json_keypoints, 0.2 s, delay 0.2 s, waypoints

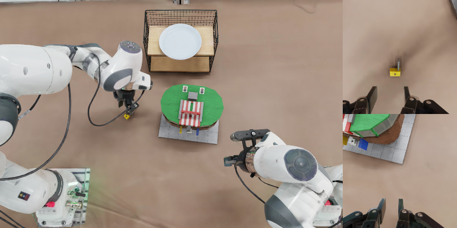R 80 -171 197, 18 15 -97, 12 -98 -14, 22. L 323 260 82, -25 24 -94, -70 -72 0, 42. Camera -41 28 1065, 32 2 -95, -1 -100 -3
{"right": {"points": [58.8, -189.3, 313.3, 77.5, -150.1, 199.5, 82.5, -191.4, 193.8]}, "left": {"points": [353.7, 230.6, 194.2, 301.6, 237.4, 81.9, 344.7, 281.8, 81.7]}}

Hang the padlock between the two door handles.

{"right": {"points": [59.2, -189.2, 313.3, 77.0, -149.5, 199.5, 82.0, -190.4, 193.6]}, "left": {"points": [357.9, 226.6, 189.1, 305.8, 235.5, 77.1, 349.8, 278.9, 77.1]}}
